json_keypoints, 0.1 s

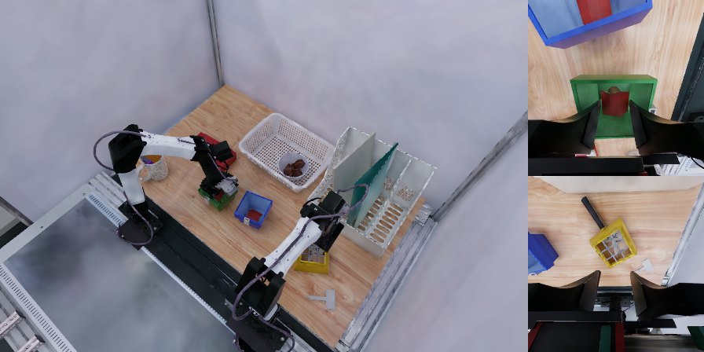R 288 -306 163, 33 0 -94, 0 -100 0, 58. L 258 123 63, -6 -43 -90, -100 5 4, 52. Camera -169 -454 1235, 43 35 -84, 63 -78 0
{"right": {"points": [247.5, -305.3, 275.7, 287.8, -266.7, 162.4, 287.5, -345.1, 162.7]}, "left": {"points": [264.8, 175.2, 170.6, 222.1, 124.9, 64.1, 293.8, 121.6, 61.2]}}

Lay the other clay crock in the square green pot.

{"right": {"points": [247.4, -305.3, 275.7, 287.9, -266.4, 162.5, 287.5, -345.4, 162.8]}, "left": {"points": [264.4, 178.5, 155.0, 243.5, 127.3, 47.4, 274.1, 125.8, 46.5]}}
